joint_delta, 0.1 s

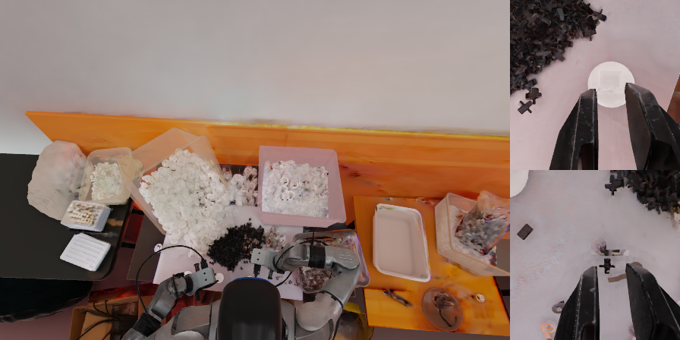R joints -65 -47 71 -32 82 72 -14, 173 -60 21, 3 23 -97, 98 -17 -1, 16. L joints 37 59 3 -39 -12 16 -46, 120 132 18, 24 -65 -72, -93 -36 1, 15. Camera 50 12 1004, 45 0 -89, 5 -100 2

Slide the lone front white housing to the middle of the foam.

R501496505497492495507499 L500500500500500500500485
